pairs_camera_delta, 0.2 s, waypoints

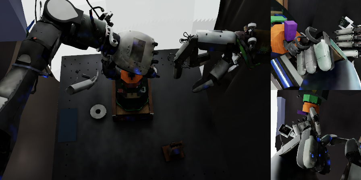R 120 -23 555, -60 71 -37, 79 59 -14, 34, tips 40 101 67, 43 41 73, 23 74 2, 36 73 -13, 47 71 -29. L -10 -43 625, 2 65 76, 100 -4 1, 55, tips 33 -112 79, 31 -29 82, 25 -73 17, 41 -70 5, 56 -67 -8. Camera 690, 0 -50 -86

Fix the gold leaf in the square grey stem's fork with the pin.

R: position x=+0 y=+0 z=+0 grip=+6 thumb thumb_x=+0 thumb_y=+0 thumb_z=+0 index index_x=+0 index_y=+0 index_z=+0 | L: position x=+0 y=+3 z=+4 rotation rx=+0.1 ry=-0.1 rz=-0.1 grip=-43 thumb thumb_x=+0 thumb_y=-1 thumb_z=+0
